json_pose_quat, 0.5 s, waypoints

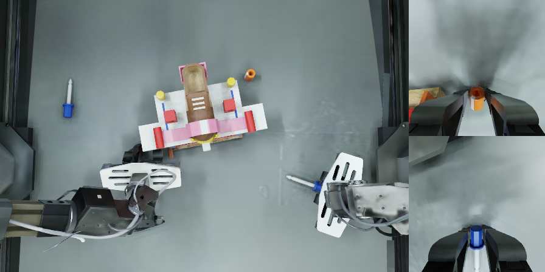R -43 -257 15, -3 -13 -99, -94 34 -2, 13. L 50 124 14, 51 2 -86, -3 100 1, 19. Camera 24 -4 714, 7 0 -100, 0 -100 -1
{"right": {"position": [-0.043, -0.257, 0.015], "rotation": [0.051, 0.572, -0.817, 0.046], "gripper": 0.013}, "left": {"position": [0.050, 0.124, 0.014], "rotation": [0.265, -0.011, 0.964, 0.009], "gripper": 0.019}}

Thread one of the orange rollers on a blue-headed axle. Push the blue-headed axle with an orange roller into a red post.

{"right": {"position": [-0.052, -0.231, 0.071], "rotation": [0.027, 0.603, -0.795, 0.050], "gripper": 0.000}, "left": {"position": [0.005, 0.126, 0.058], "rotation": [0.249, 0.049, 0.967, -0.001], "gripper": 0.000}}
